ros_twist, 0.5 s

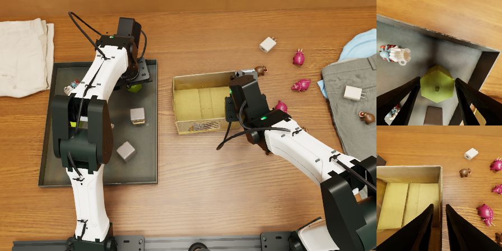R 386 -115 91, 65 3 -76, 6 -100 1, 24. L 478 195 36, 18 6 -98, 25 -97 -1, 67. Camera 17 29 898, 34 0 -94, -2 -100 -1

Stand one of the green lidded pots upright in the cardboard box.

right_twist: {linear: {x: 0.000, y: 0.001, z: -0.001}, angular: {x: 0.00, y: -0.01, z: -0.01}}
right_gripper: {position: 0.000}
left_twist: {linear: {x: 0.000, y: 0.000, z: 0.000}, angular: {x: 0.00, y: 0.00, z: 0.00}}
left_gripper: {position: 0.033}
